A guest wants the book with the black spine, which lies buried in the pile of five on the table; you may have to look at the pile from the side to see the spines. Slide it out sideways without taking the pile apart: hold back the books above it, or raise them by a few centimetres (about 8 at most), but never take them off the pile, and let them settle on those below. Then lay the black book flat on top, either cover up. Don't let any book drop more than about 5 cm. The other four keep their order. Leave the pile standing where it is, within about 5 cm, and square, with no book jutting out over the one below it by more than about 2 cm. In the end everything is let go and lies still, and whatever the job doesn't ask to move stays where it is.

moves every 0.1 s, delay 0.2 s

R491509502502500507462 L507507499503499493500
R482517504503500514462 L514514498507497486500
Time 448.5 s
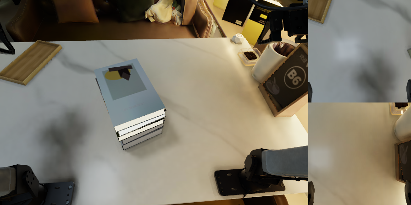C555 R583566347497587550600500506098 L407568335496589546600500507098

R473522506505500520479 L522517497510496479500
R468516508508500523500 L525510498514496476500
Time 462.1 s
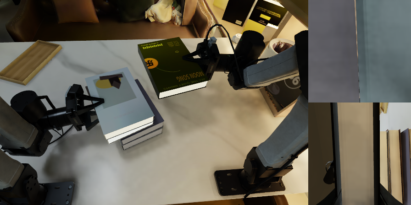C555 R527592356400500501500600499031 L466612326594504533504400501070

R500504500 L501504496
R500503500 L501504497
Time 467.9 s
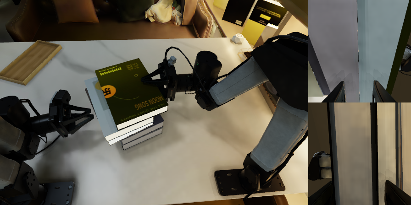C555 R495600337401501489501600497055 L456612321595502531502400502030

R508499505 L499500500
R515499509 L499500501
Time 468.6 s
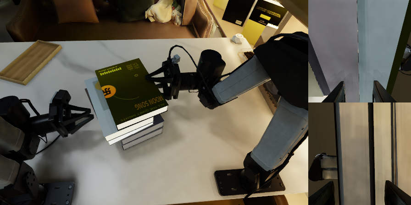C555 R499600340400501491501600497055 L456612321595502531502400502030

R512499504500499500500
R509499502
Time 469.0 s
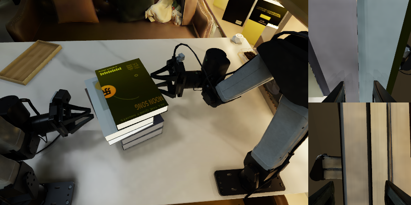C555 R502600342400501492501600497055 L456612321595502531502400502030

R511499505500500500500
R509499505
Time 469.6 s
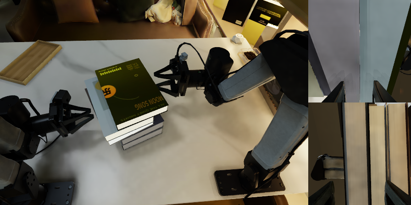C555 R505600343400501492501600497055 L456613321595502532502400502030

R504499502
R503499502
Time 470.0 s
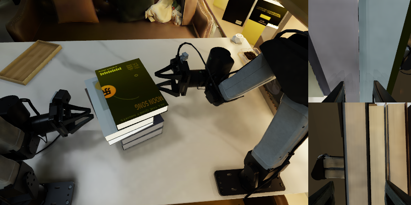C555 R505600343400501492501600497055 L456612321595502532502400502030

hold
hold
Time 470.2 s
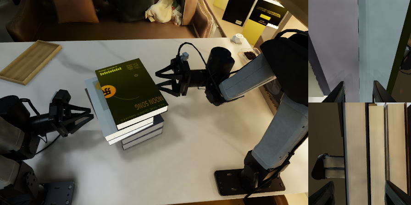C555 R506600343400501492501600497055 L456612321595502531502400502030

hold
R498499501500501500460 L501500501
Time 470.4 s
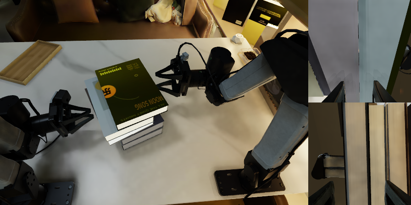C555 R506600343400501491501600497055 L456612321595502531502400502030

R496499501500501500460 L502500501
R493499499500501500469 L504500502
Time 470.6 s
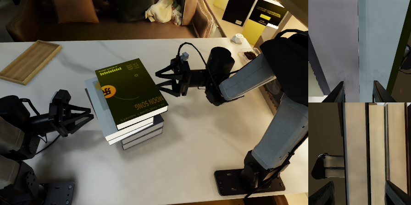C555 R506600343400501491501600497047 L456612321595502531502400502030

R491499498500501500490 L505500503499500501500
R489499497 L508501504
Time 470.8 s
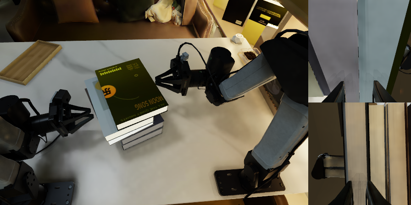C555 R506600343400501491501600497014 L456612321595502531502400502030

R486499495 L510502506
R488499497 L513503507498499501500
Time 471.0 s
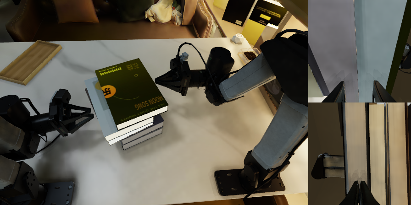C555 R505600343400501491501600497004 L456612321595502530502400501030

R491499499 L515503510497498502500
R495499501 L512503510497497501500
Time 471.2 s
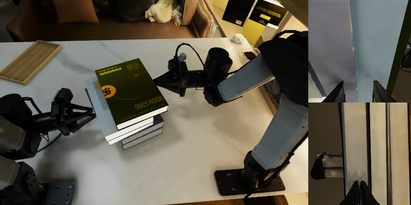C555 R504600342401501490501600497004 L458612321596502529502400500030

R495499500 L511503511497497501500
R495499499 L510503511497496501500
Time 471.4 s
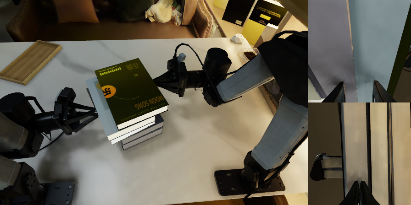C555 R503600342400501491501600497004 L460612321596503527503400500030

R495499499 L511503511497497501500
R496499499 L510504511497497501500
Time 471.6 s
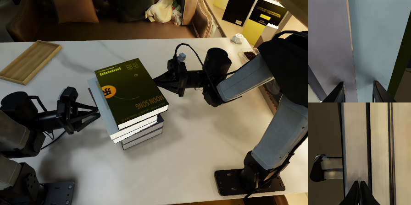C555 R503600342400501491501600497004 L462612322596503527504400500030

R497499499 L509504511496497501500
L509505511496496501500
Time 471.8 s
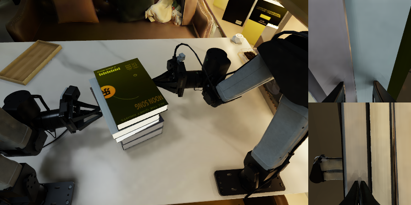C555 R502600342400501492501600497004 L463611323596504526504400499030

L510505510495496500500
L508506509495496500500
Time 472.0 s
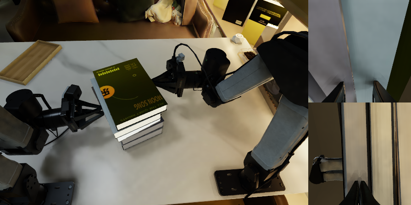C555 R502600342400501492501600497004 L464611323596504526504400498030

L506505509496496500500
L503504508497496500500
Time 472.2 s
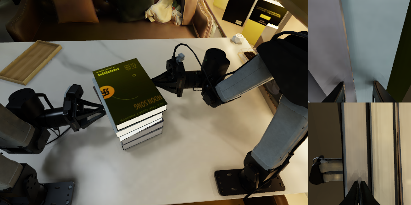C555 R502600342400501492501600497004 L466611324596504526505400500030

L503503508498496500500
L502503508498496500500
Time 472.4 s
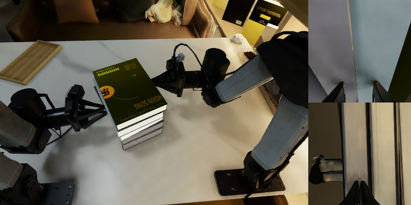C555 R502600342400501492501600497004 L466612324596505526505400501030

L502503507498496500500
L502502507498497501500
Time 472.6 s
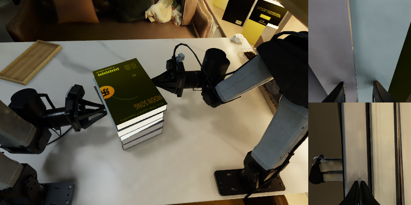C555 R502600342400501492501600497004 L466612324596505526504400501030

L501501505
L500501504
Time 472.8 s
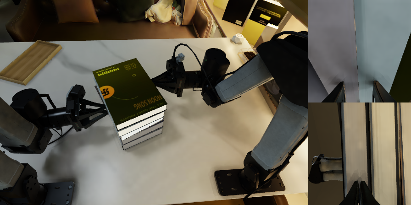C555 R502600342400501492501600497004 L467612325596505527504400502030

hold
hold
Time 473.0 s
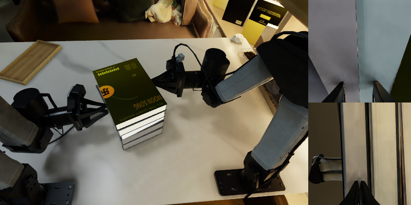C555 R502600342400501492501600497004 L467613326596505528505400503030

hold
L500499498
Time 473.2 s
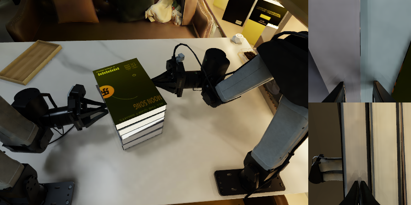C555 R502600342400501492501600497004 L467613326595506529505400504030

L500499498
L500499498
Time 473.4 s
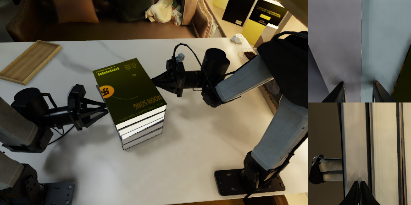C555 R502600342400501492501600497004 L467613326595506529505400505030

L500499498
L500499498
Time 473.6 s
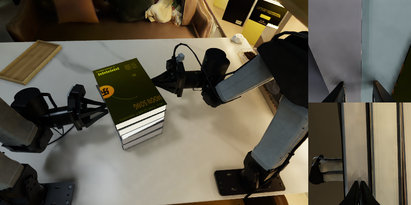C555 R502600342400501492501600497004 L467613326595506530505400504030

L500499498
hold
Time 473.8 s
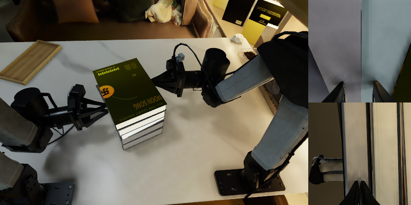C555 R502600342400501492501600497004 L467613326595506530505400504030

R511500505501499500540 L491499495501500499531
R520500510501499500540 L482498492501500498531
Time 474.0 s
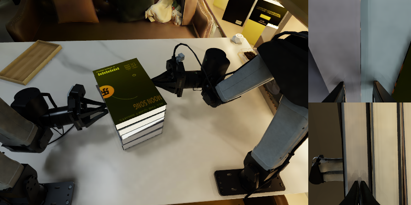C555 R502600342400501492501600497004 L467613326595506530506400504030

R518500508501499500529 L483498491501501498516
R520498510501499500508 L484496486501503498500
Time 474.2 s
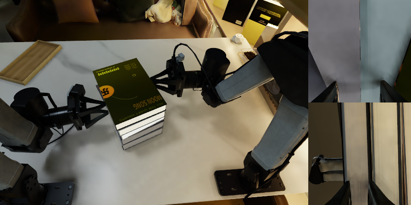C555 R502600342400501492501600497032 L466613327595506531505400503052

R518496508 L488493482501505498500
R519495508 L487493482501504498500
